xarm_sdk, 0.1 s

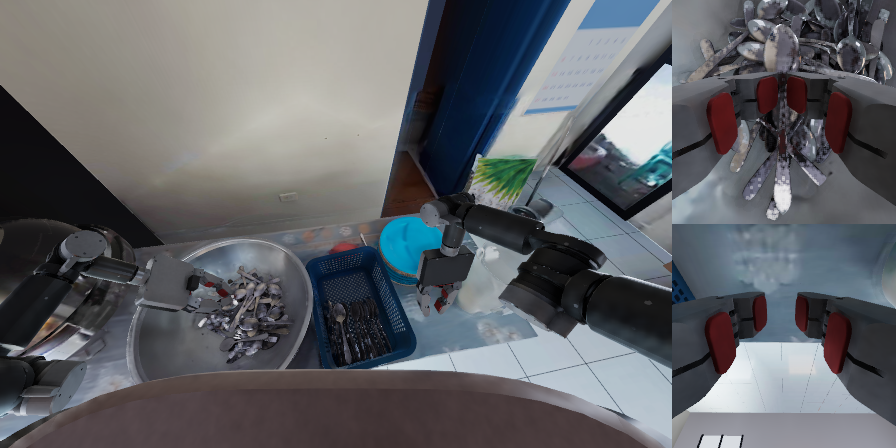R 350 -330 68, -31 -4 -95, 13 -99 0, 38. L 390 380 80, 12 -53 -84, -98 -21 0, 12. Base. Head 0 50. Camera 78 0 873, 63 0 -77, 0 -100 0
right.set_servo_cartesian([350.2, -330.1, 67.6, -179.8, 18.2, 7.5])
right.set_gripper_position(305)
left.set_servo_cartesian([390.2, 380.2, 80.5, -179.8, -33.0, -77.8])
left.set_gripper_position(93)
base.move(0.0, 0.0, 0.0)
head.move(0.0, 50.3)

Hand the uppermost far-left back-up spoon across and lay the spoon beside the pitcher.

right.set_servo_cartesian([350.1, -330.2, 67.5, -179.8, 18.2, 7.5])
right.set_gripper_position(274)
left.set_servo_cartesian([390.5, 379.7, 88.8, -179.7, -33.0, -78.0])
left.set_gripper_position(89)
